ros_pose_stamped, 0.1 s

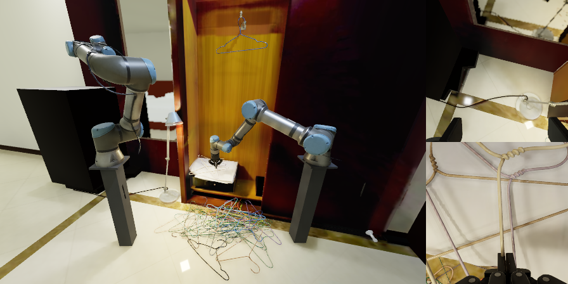R 434 -27 381, 23 -7 -97, -2 -100 7, 4. L 380 710 1082, 49 0 -87, 1 -100 0, 88. Camera -946 46 1149, 93 -3 -35, -3 -100 1
right_pose: {position: {x: 0.4341, y: -0.0268, z: 0.3808}, orientation: {x: 0.993, y: -0.008, z: 0.115, w: 0.036}}
right_gripper: {position: 0.0035}
left_pose: {position: {x: 0.3802, y: 0.7102, z: 1.0823}, orientation: {x: -0.968, y: -0.004, z: -0.252, w: 0.000}}
left_gripper: {position: 0.0876}

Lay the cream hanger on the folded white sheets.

right_pose: {position: {x: 0.4332, y: -0.0284, z: 0.3565}, orientation: {x: 0.993, y: -0.007, z: 0.113, w: 0.037}}
right_gripper: {position: 0.0004}
